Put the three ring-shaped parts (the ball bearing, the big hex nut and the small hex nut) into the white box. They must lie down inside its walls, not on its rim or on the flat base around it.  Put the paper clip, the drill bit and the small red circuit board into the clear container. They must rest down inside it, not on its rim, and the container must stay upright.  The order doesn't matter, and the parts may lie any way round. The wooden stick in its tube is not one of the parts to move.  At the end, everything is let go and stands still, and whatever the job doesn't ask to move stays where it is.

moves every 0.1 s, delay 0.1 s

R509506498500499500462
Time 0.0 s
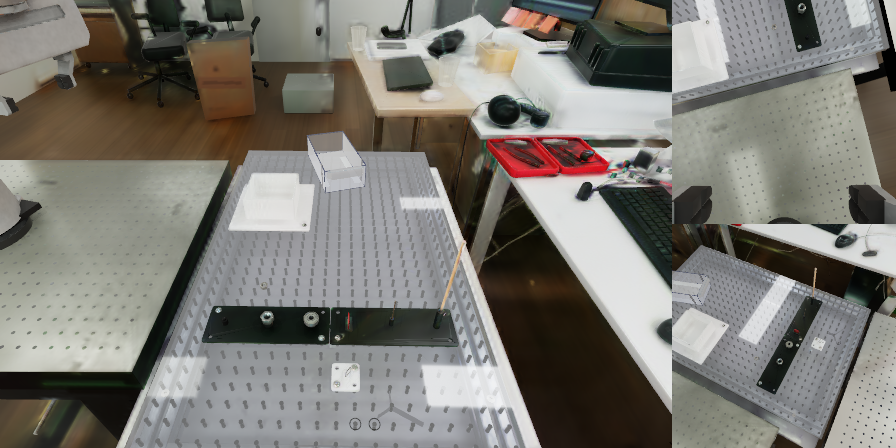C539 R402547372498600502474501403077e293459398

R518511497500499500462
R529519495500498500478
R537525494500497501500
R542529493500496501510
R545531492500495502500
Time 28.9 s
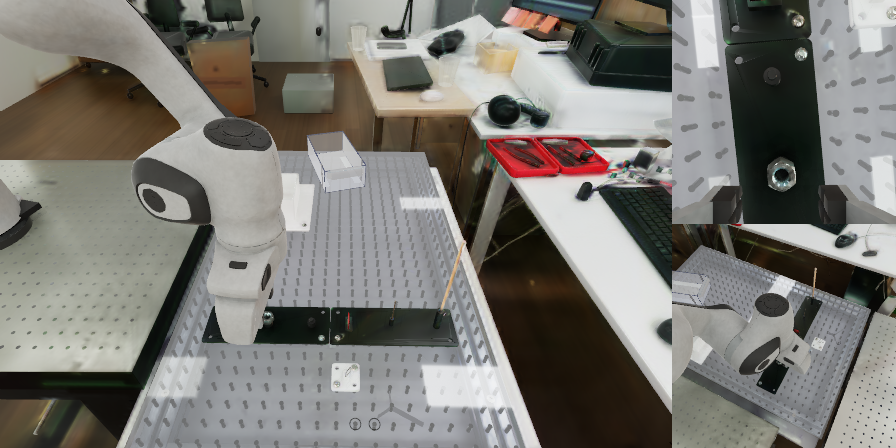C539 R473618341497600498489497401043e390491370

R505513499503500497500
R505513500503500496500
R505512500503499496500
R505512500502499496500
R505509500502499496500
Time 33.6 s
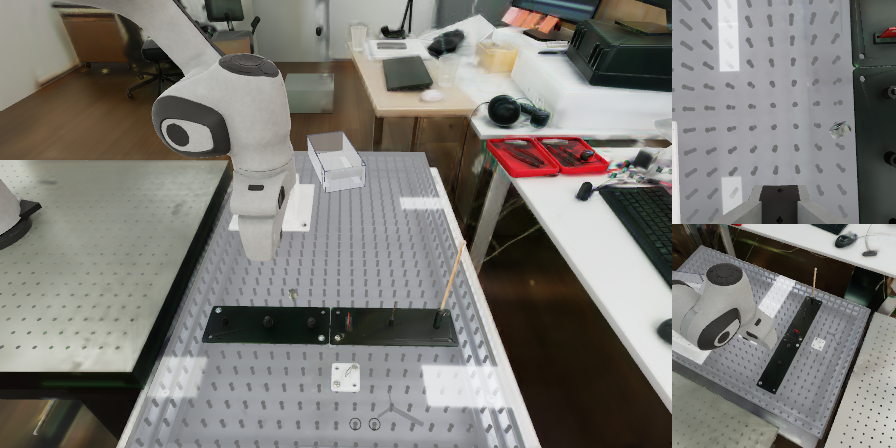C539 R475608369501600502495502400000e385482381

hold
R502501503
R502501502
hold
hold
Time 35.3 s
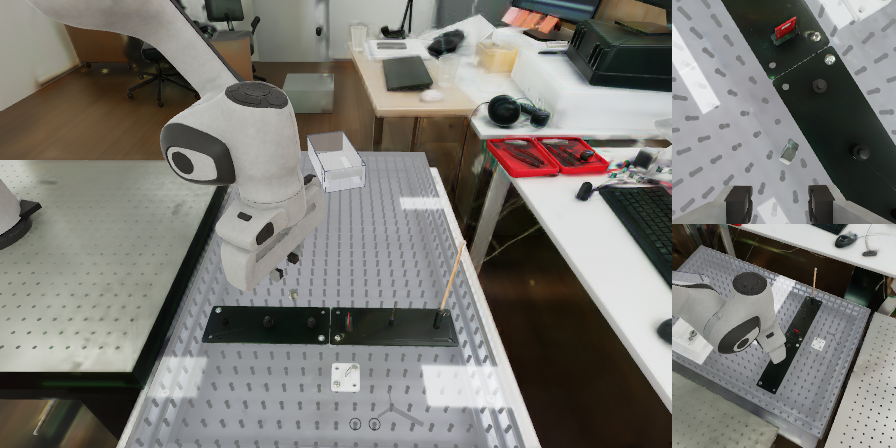C539 R481613357503600501444502417031e390489379

R507517492500529504500
R505520496500528504500
R504520498500526504500
R503515500500521503500
R503512500500515502500
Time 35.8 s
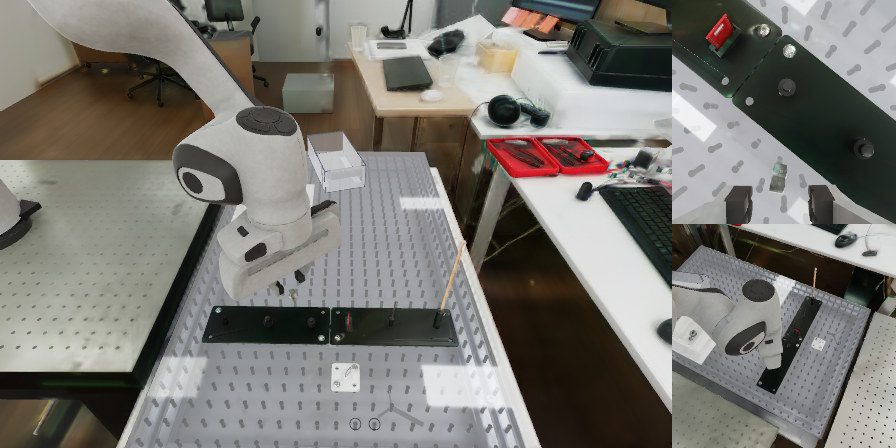C539 R482620354501600500420501440031e394495381

R503509500500511502500
R503508500500508502500
R503507499500507501500
R503508499500507501500
R503505499500506501500
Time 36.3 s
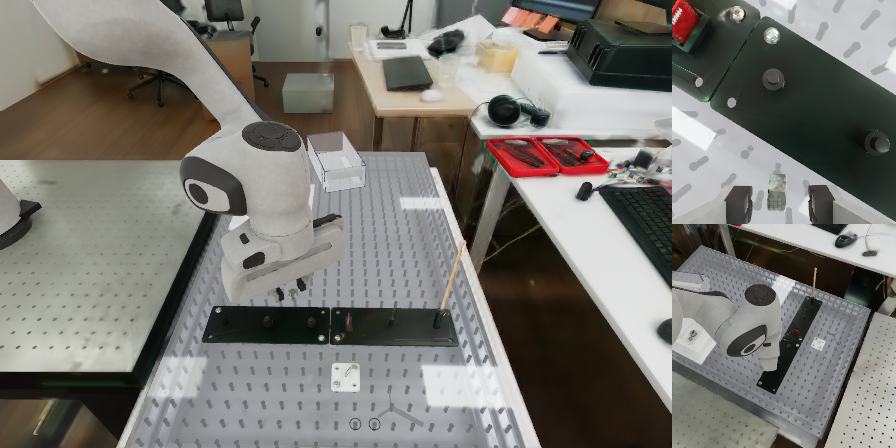C539 R482625354500600501414501449031e396498381

R503504499499504501500
R503503500499503501500
R503502500
R503500500
R503499499
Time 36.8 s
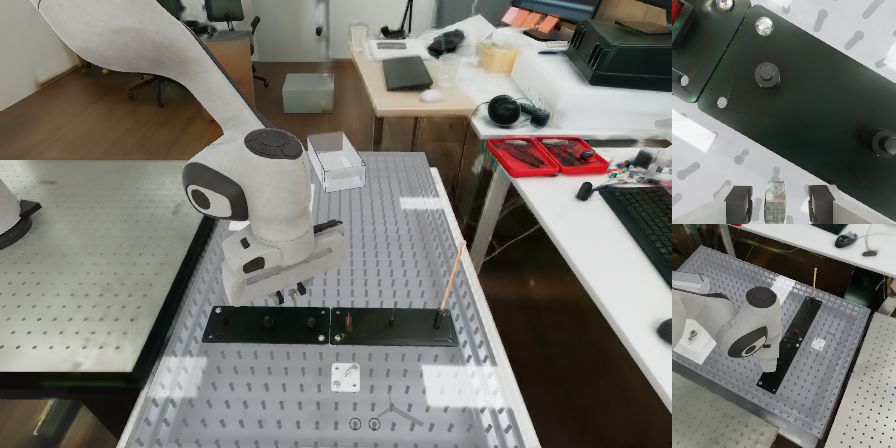C539 R482627354500600501413500451031e397500382

R503498499
R503498499
R503498499
R502499500
hold
hold
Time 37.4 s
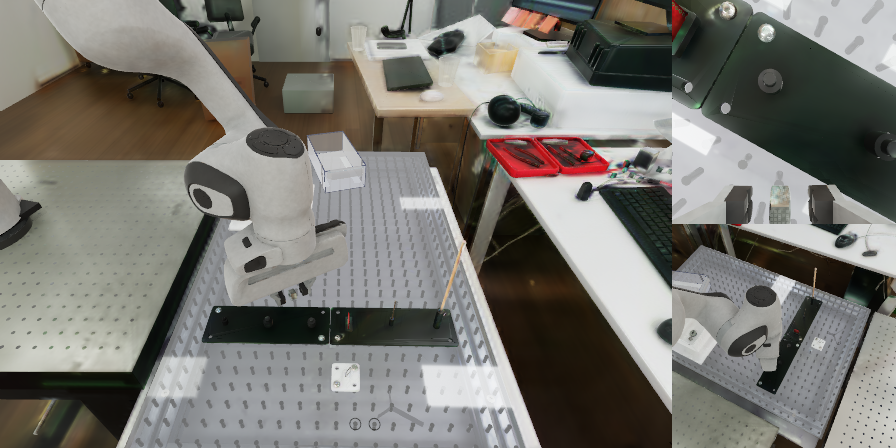C539 R483626354500600500412500452031e397500382

hold
hold
hold
hold
hold
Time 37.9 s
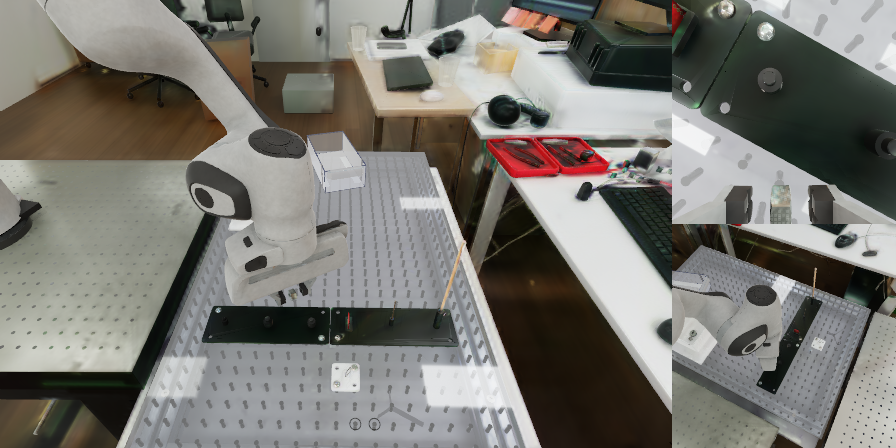C539 R483626354499600500412499453031e397500383

hold
R500499500500500500494
R500499500500500500494
R500499500500500500487
R500500500500500500488
R500500500500500500488
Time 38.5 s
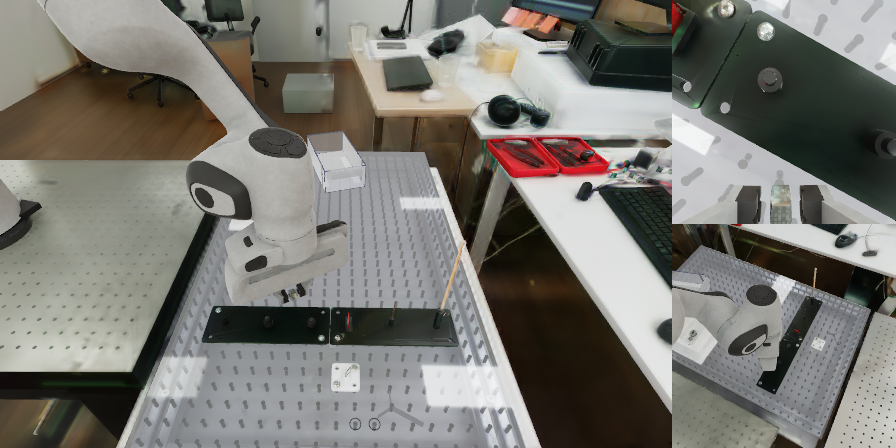C539 R483626354499600500412499453015e397500383

R500500500500500500494
R500500500500500500495
R500500500500500500495
R500490500500499500504
R500480500500498500500
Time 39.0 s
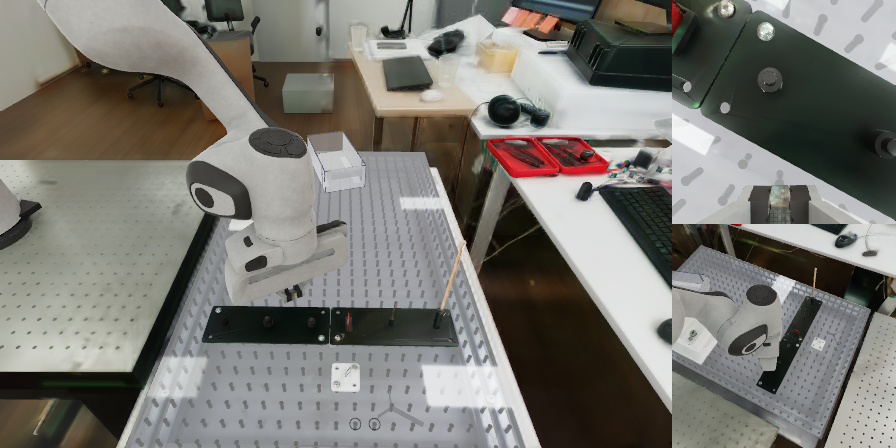C539 R483626354499600500412499453010e397500383

R498463509500491500500
R496449517500484500500
R492448529500479500500
R486453537500477501500
R482465545500477501500
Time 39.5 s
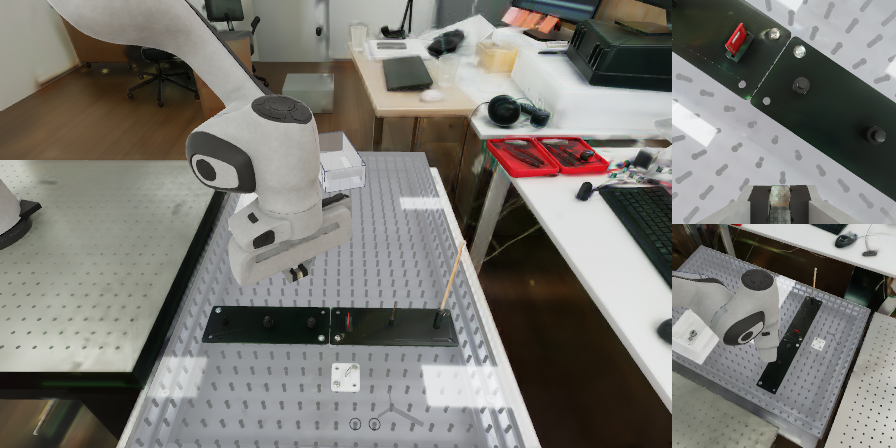C539 R485615358500600501418501443010e394494385

R479475547499476501500
R479483548499475501500
R479487548499475501500
R480489548499475500500
R482491547499475499500
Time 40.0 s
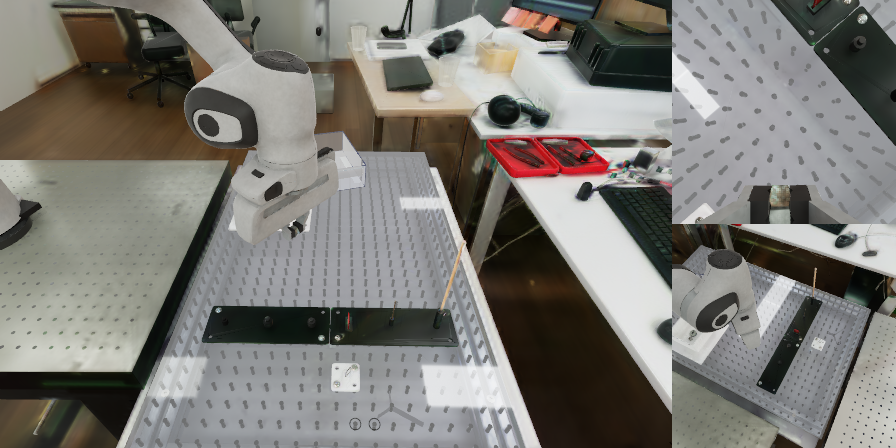C539 R482608376498600502436500423010e390486390

R483492547499475499500
R484493547499474498500
R484495546499474498500
R485495546499475497500
R485496546499475497500
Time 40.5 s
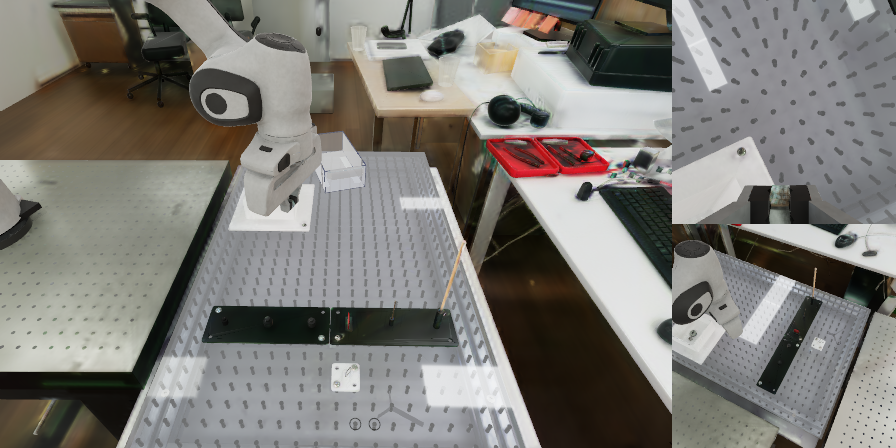C539 R478607395496600502459500409010e387483395

R486497546499476497500
R486498546499476497500
R487498546499477496500
R488504543499478496500
R488509539499480496500
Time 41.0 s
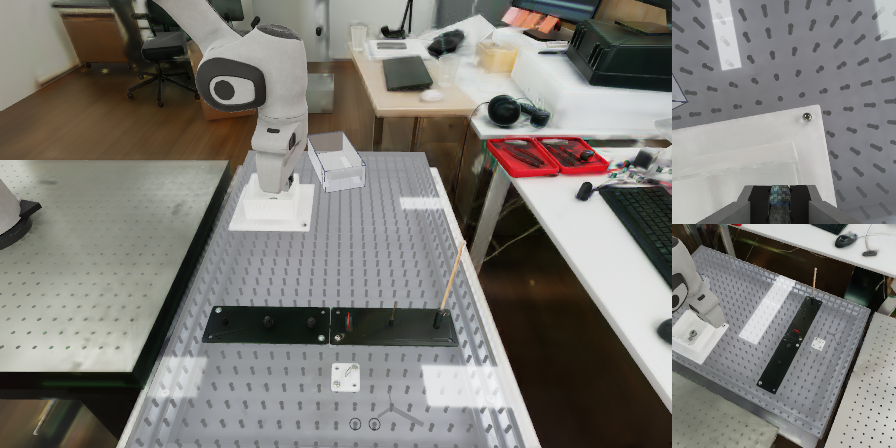C539 R475607413496600501484501401010e386483399

R491519525499485497500
R494526513500490497500
R497529503500493497500
R499526499500495497500
R501522499500495497500
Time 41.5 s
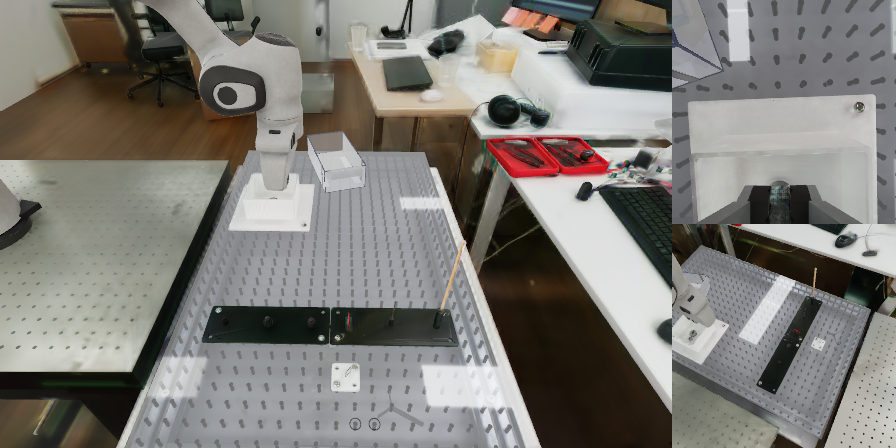C539 R472614422496600501495501400010e388485402

R503517499500496496500
R504514499500496496500
R505512499499496496500
R504512499499496497500
R505512499499496497500
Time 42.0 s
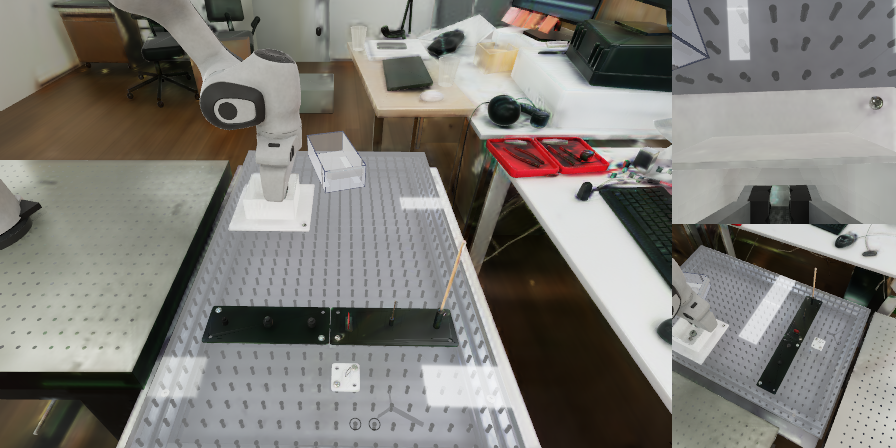C539 R471619421496600501495501400010e390488403

R505512500499496496500
R505509500500496496514
R504506499500496496509
R504504499499496497507
R504502499499496497500
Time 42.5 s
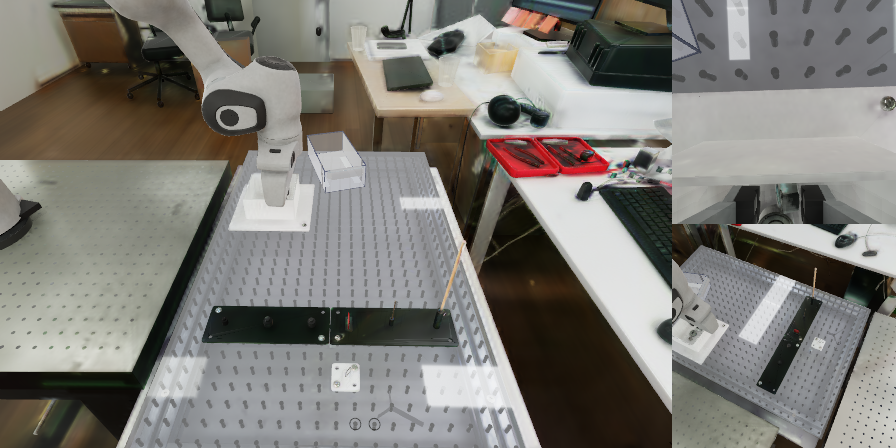C539 R471622422496600501496501400019e391490403

R504502499499496497500
R503502499499496497500
R503502499500497497500
R501502499
hold
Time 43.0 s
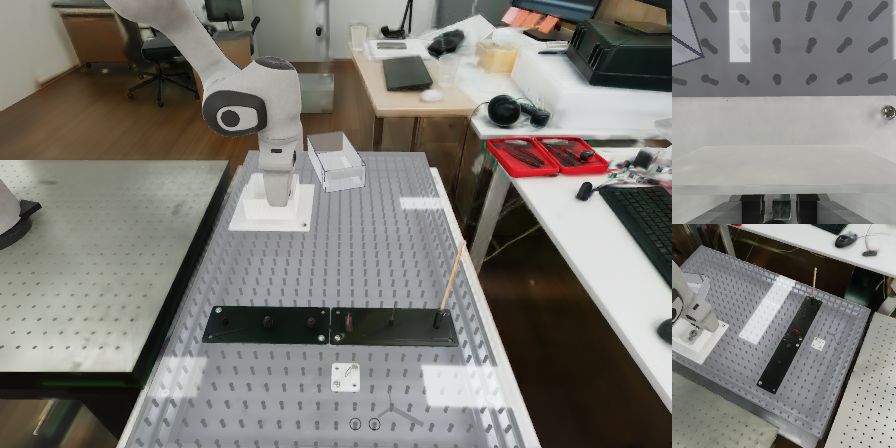C539 R472622421498600500498500400017e392490403

hold
R498500501
R498499502
R498499502
R498499502
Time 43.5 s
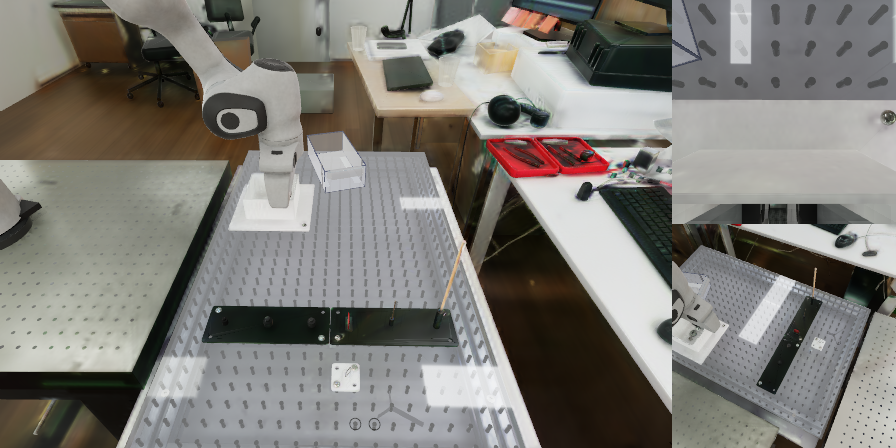C539 R473623421499600500499500400017e392491403

R498499501
R498499500
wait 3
R500498500
R500498500
R500487500
R500476500
R500459498
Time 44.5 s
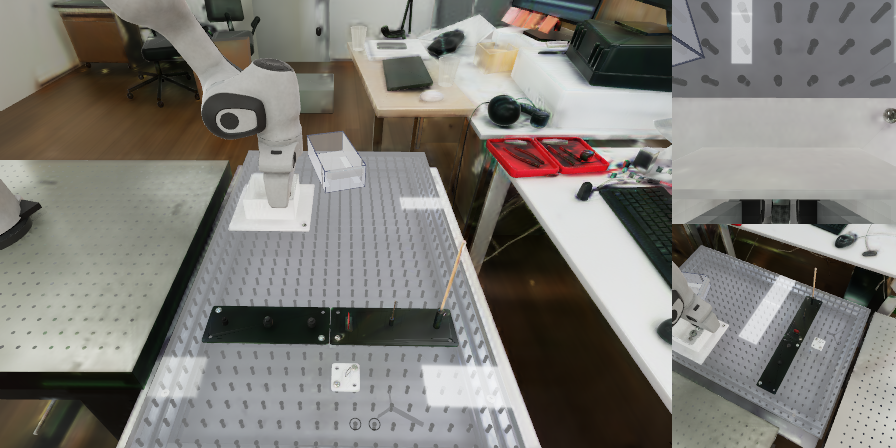C539 R473622421500600501499501400017e391490402

R499445496
R504452484499501501500
R509465473499501501500
R514481464499502500510
R517493459499502500510
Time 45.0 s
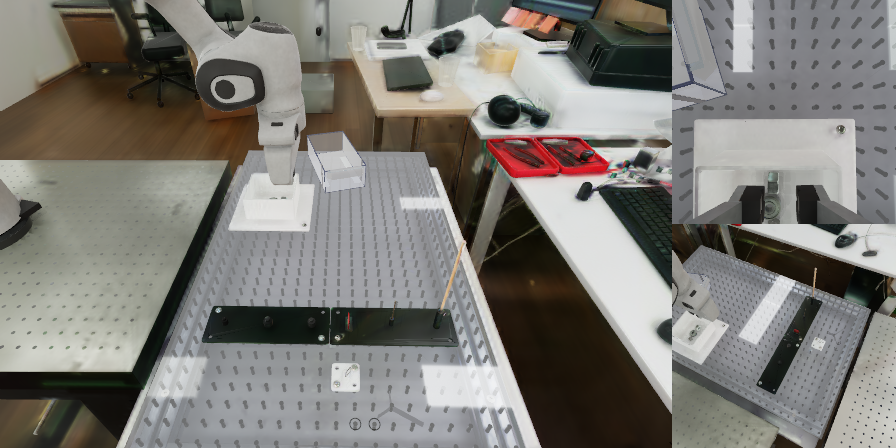C539 R477607418503600501498501400019e386482400

R520499458499502500506
R524500459499502499500
R528502461499502498500
R530504462499502498500
R532506463499502497500
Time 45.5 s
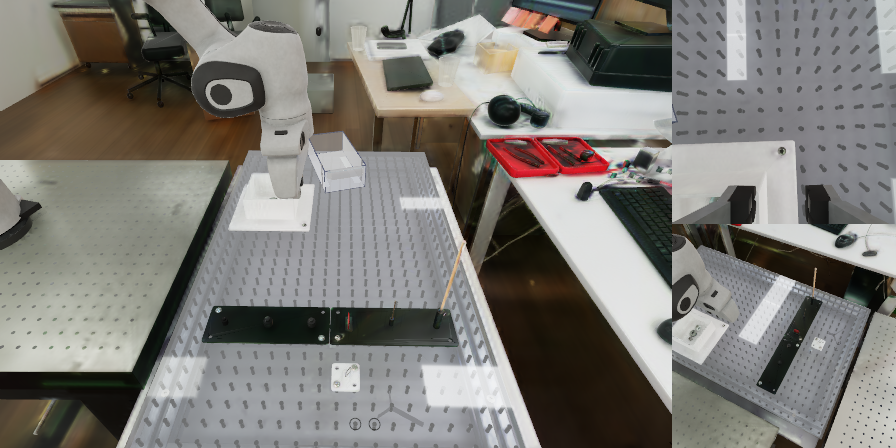C539 R483604402507600500495500400027e387482394

R533507463499502497500
R534507463499502497500
R535507462499502496500
R535508462500502496500
R535508462500502496500
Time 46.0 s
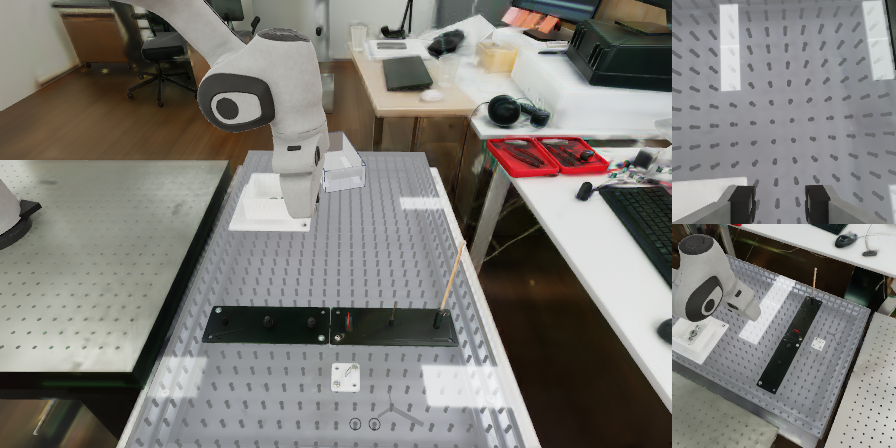C539 R492604387511599499492499400027e390486388

R535508462500502495500
R536508463500503495500
R536508463500503495500
R536509463500503495500
R537509463500502495500
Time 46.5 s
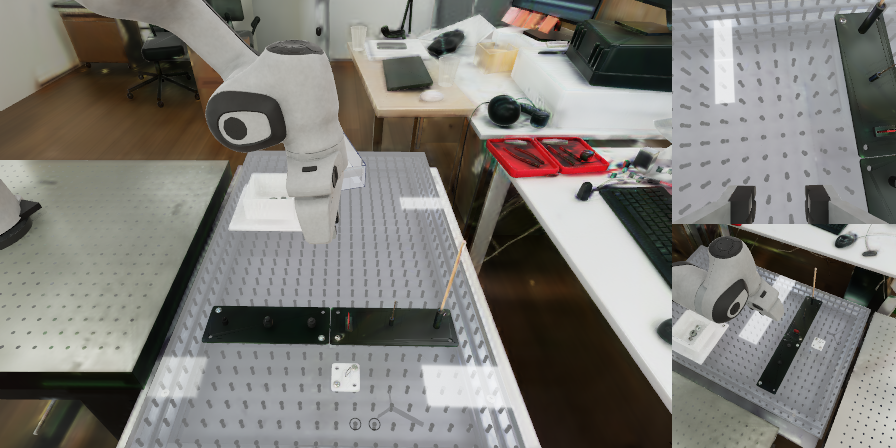C539 R501604372517599497489499401027e393492383

R537510463501502496500
R537510463501502496500
R536510464501502496500
R536511464501502497500
R535511465501502497500
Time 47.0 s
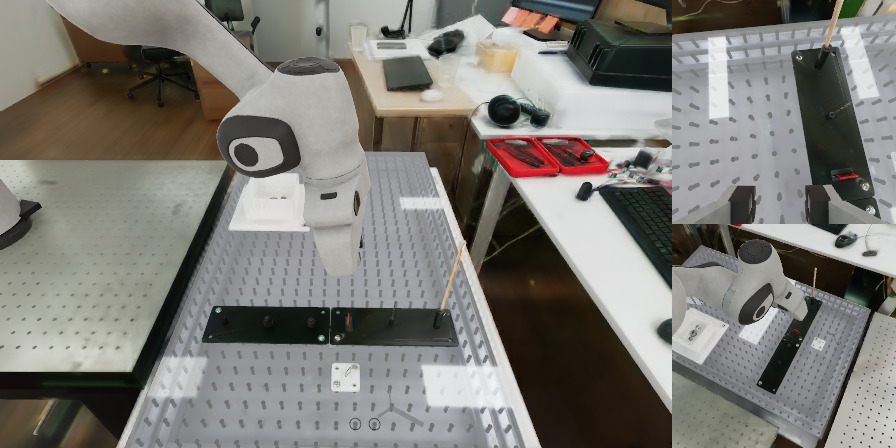C539 R511604356523597495486498401027e397501377

R535512466502502497500
R534512468502502498500
R528512478
R524517486
R521521492502500499500
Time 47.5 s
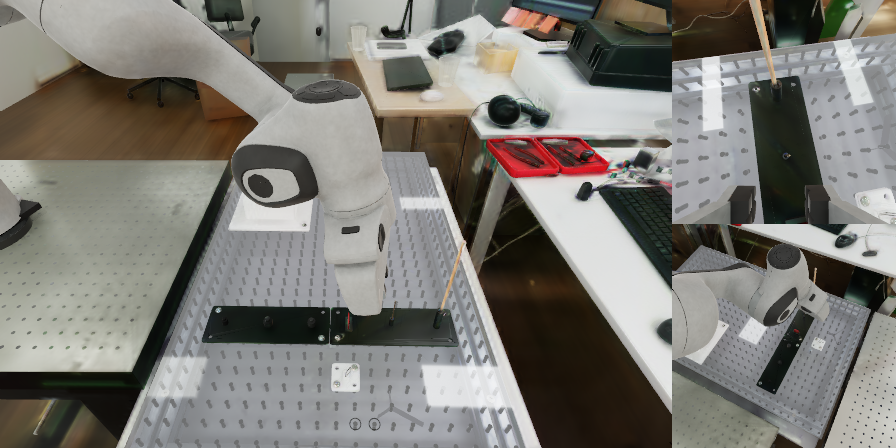C539 R519606342527596493482498402027e399512371

R519523496
R516520499
R512519502
R510517504
R508516506503499501500
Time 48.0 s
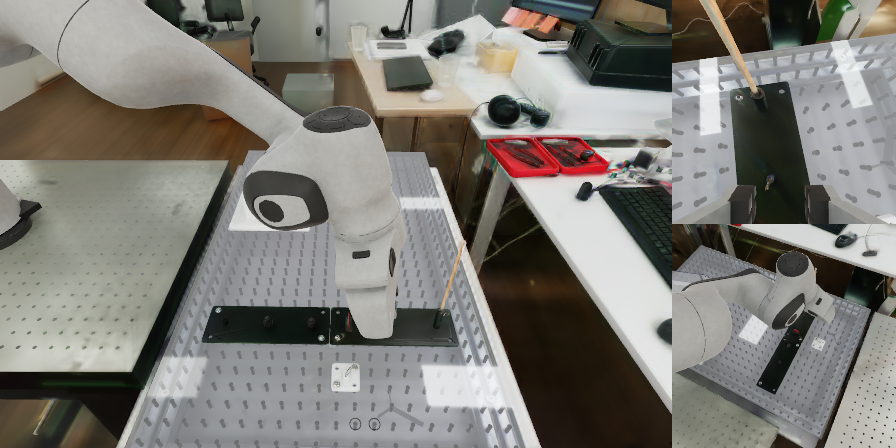C539 R522611338529596493481498402027e401521370

R507515507503499501500
R506515507503499501500
R506515508502498501500
R506513508502498501500
R506510508502498501500
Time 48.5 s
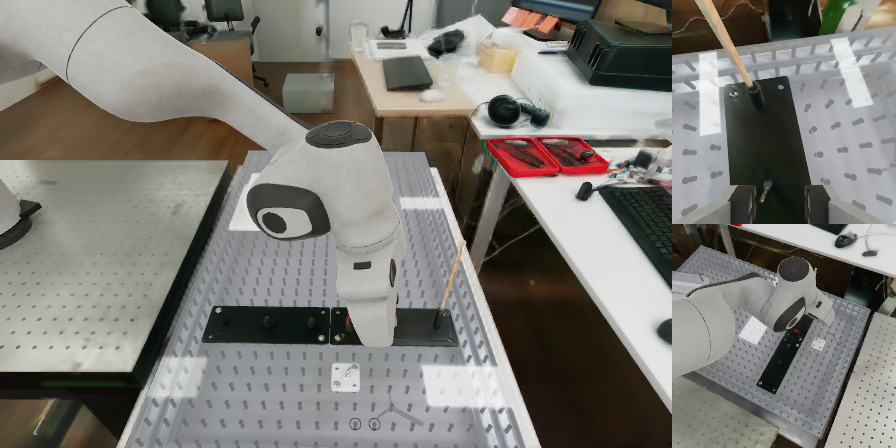C539 R523615338529596493481498402027e402525370

R506507508
R506506508
R505505508
R505505508
R505504507
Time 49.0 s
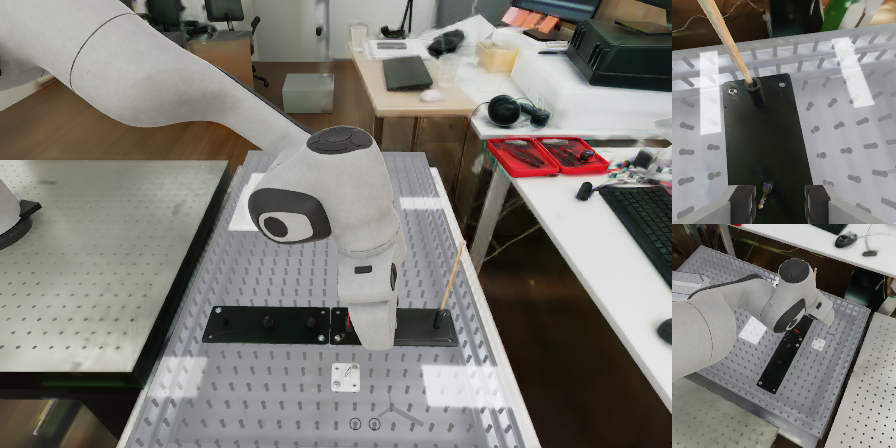C539 R523617338528596494482499402027e402527370

R505501506
R504499503
R503498501
R501498499
R499499498
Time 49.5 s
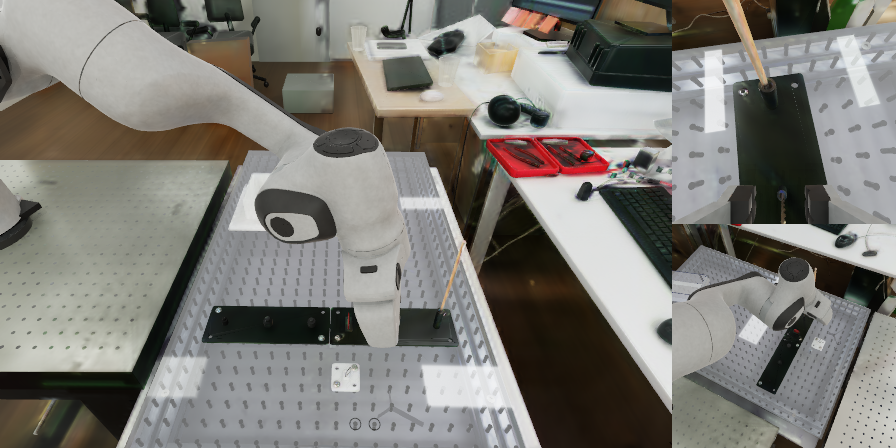C539 R525618340528596496483501401027e402529370

R498500498
R498500498
R498500498
hold
hold
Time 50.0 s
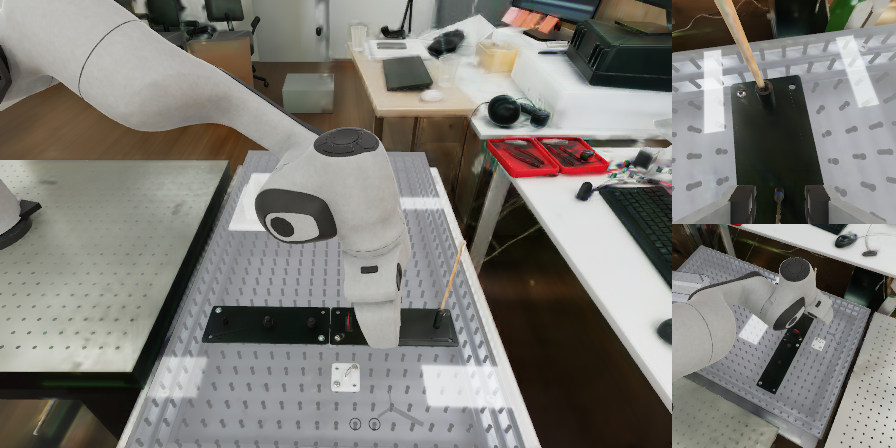C539 R525618340528596495483500401027e402529370

hold
hold
R499500501500501500494
R499500501500501500494
R499500501500500500487
R499500501500500500490
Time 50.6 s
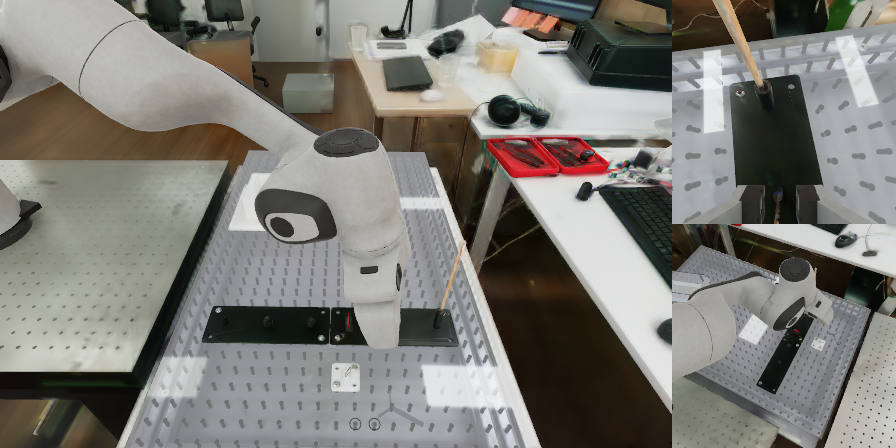C539 R524618340528596495483500401016e402529370

R499499500500501500491
R499499500500501500496
hold
hold
hold
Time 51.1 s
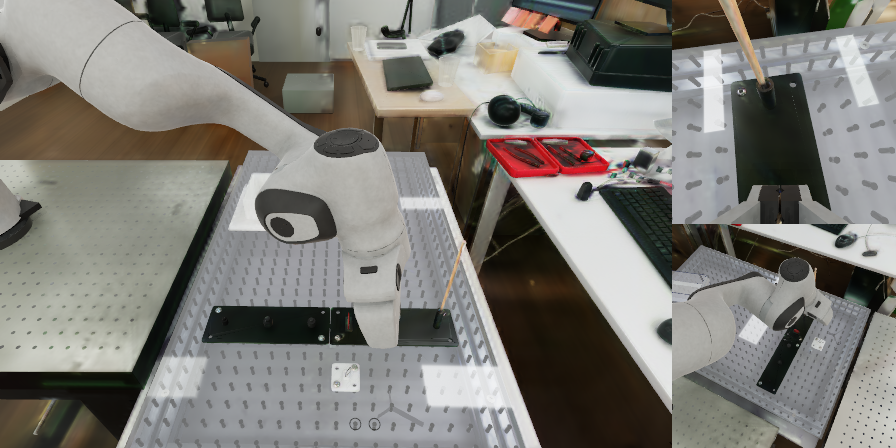C539 R524618340528596495483500401001e402529370

hold
R500491499500500500504
R500483499
R500472500
R499463500
R497457511500500502500
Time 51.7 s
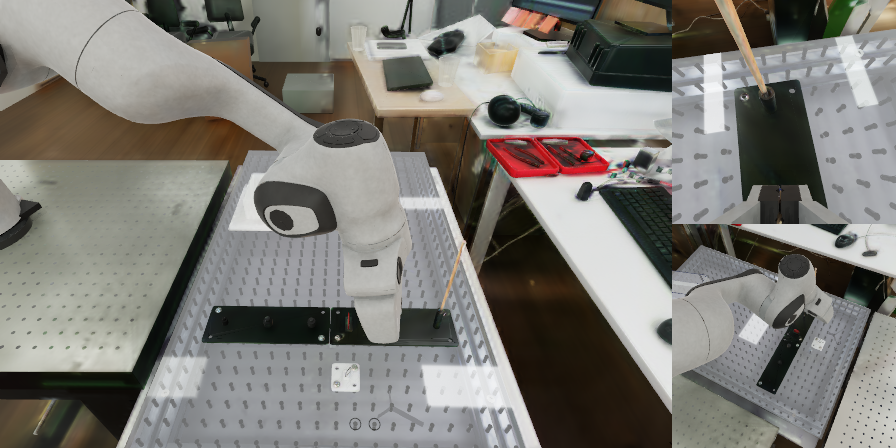C539 R525614340529596495483500402001e402526371

R493455522501500503500
R489463536501500505500
R486472545501500506500
R484482549501500507500
R483488549501500507500
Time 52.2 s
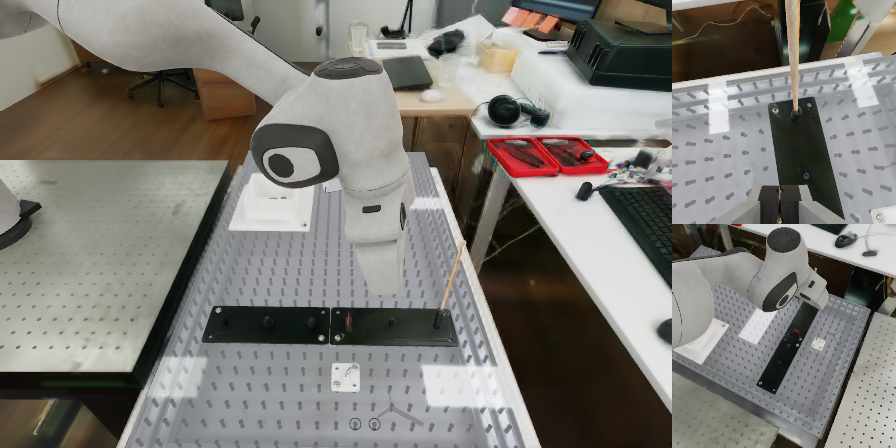C539 R524600349528596496482501402001e401513375

R483492548500500506500
R484493546500499506500
R484494546499499506500
R485494546499499506500
R486495547499499506500
